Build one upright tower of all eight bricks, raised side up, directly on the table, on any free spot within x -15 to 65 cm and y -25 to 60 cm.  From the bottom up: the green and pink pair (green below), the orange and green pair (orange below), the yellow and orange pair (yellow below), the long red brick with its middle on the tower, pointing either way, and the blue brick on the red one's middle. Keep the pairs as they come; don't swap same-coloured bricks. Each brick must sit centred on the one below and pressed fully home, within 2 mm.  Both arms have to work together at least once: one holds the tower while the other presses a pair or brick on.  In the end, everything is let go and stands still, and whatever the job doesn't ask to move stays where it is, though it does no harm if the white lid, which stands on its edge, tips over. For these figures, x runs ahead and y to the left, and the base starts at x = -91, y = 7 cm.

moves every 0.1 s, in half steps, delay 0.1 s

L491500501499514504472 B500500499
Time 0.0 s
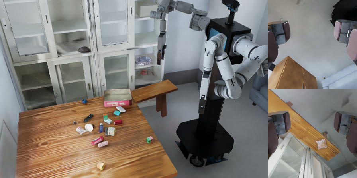C535 R563787789500600501463500407101e581658865 L614758573506600504538494593102e649715557 E500537

L487502502497530508472
R502504501 L460516499494544513500e523486470
L436532497491552514500e526488467
L426546494487554513500
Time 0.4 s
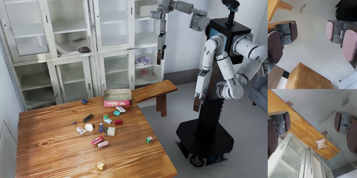C535 R563787789500600501463500407101e581658865 L604760573496600499563503577074e651715555 E500537

L420552500488552511500
L420558506486552510500
L423564507486552510500
L425568510485552507500
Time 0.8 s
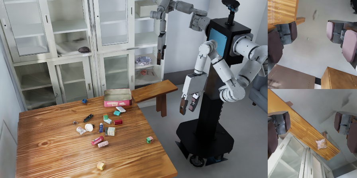C535 R563787789500600501463500407101e580658865 L585770574484599493587517545075e653717554 E500537

L425570510483550507500
L430572514481550506500
L433574517479550505500
L437578518477550505500
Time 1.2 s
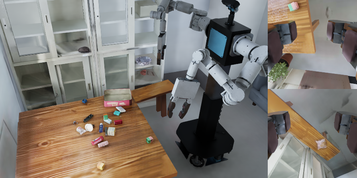C535 R562787789500600501463500407101e580658865 L567783576474595486596528507073e654722555 E500537

L440578520478550503500
L445578519476550502500
L449578520473550504500e508556526
L456584519470552502500e510568531
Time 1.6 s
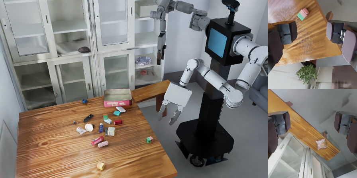C535 R563787789500600501463501407101e580658865 L552798579463590479589529465074e655728557 E500537

L458588524470550500500
L464584517468550500500
L469584515466550499500e523556520
L480576508466544499500e524562527
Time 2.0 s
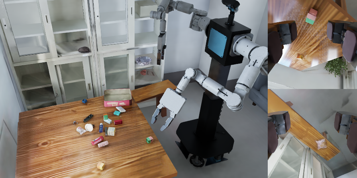C535 R563787789500600501463501407101e580658865 L542813582452584474568516428074e657737561 E500537

L487570513471538498500
L491550508475530498500
L494536500480522497500e517536518
L499522502491512497500e514534520
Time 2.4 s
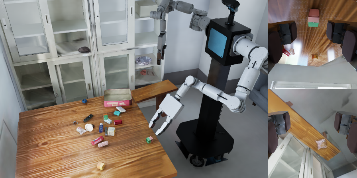C535 R563787789500600501463501407101e581658865 L537822583445578470549501413074e660744564 E500537

L509518505
L506508502
L508508503
L507508504
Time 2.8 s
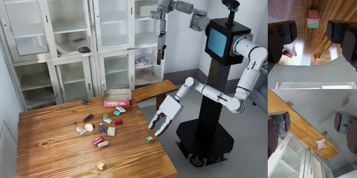C535 R563787789500600501463501407101e581658865 L538824583446578470548500412074e661748566 E500537

L505508504
L506508502
L508508503
L508508503
L508506503
L508506503
L506508502
L506508502
L507508504
L507508504
L508508503
L508508503
L508508503
L506508502
L506508502
L508508503
L508508503
L508508503
L507508504
L505508504
L503526499501498498485
L501546496501494498485
L492554491499494497500e508544543
L483556488e511548548
L484552490
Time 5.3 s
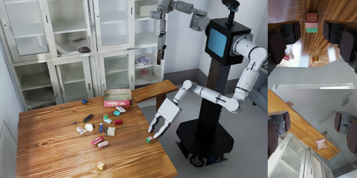C535 R563787789500600501463501407101e581658865 L535833581447578468551500414056e662753571 E500537

L487542489
L492528493e509528530
L495520496e514534539
L502514501
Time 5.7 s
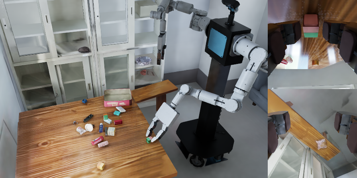C535 R563787789500600501463501407101e581658865 L531838579447578468551499414058e663757576 E500537

L505510504
L504506501
L504504501
L504504501
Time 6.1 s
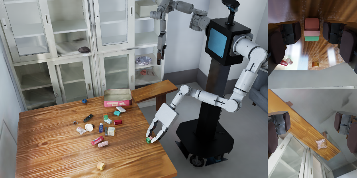C535 R563787789500600501463501407101e581658865 L532839579447579468551499414059e664759578 E500537

L503504503
L505504504
L506506502
L504506501
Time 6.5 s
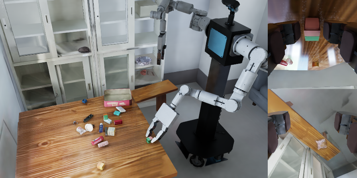C535 R563787789500600501463501407101e581658865 L532839579447579468551500414059e664759578 E500537

L504504501
L503504503
L503504503
L506506502
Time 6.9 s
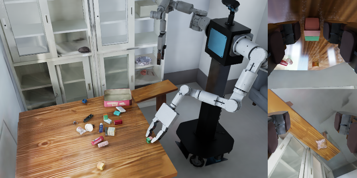C535 R563787789500600501463501407101e581658865 L532839579447579468551500414057e664759578 E500537

L504506501
L504504501
L503504503
L503504503
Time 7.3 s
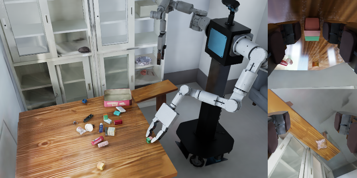C535 R563787789500600501463501407101e581658865 L532839579447579468551500414057e663759578 E500537

L505504504
L506506502
L504506501
L504504501
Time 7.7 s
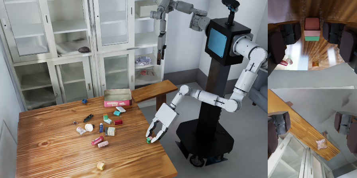C535 R563787789500600501463501407101e581658865 L532839579447579468551500414059e663759578 E500537

L504504501
L504504501
L504504501
L503504503
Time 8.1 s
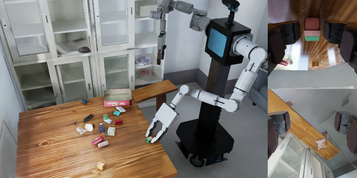C535 R563787789500600501463501407101e581658865 L532839579447579468551500414059e663759578 E500537

L503504503
L504506501
L504504501
L506504502
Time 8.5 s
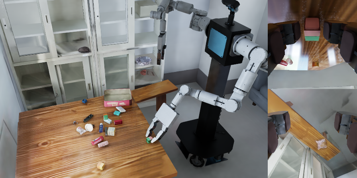C535 R563787789500600501463501407101e581658865 L532839579447579468551499414058e663759578 E500537

L506506502
L504506501
L503504503
L503504503
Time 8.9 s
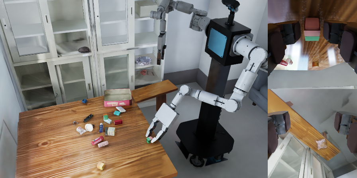C535 R563787789500600501463501407101e581658865 L532839579447579468551499414057e663759578 E500537

L504504501
L504502501500498500479
L502500501500498500477
L501502503501500498506e507514517
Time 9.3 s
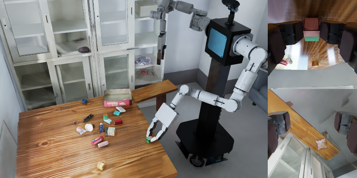C535 R563787789500600501463501407101e581658865 L531839579447578468552500414037e663759579 E500537

L502504501e507514515
L504506501
L505506504
L505504504
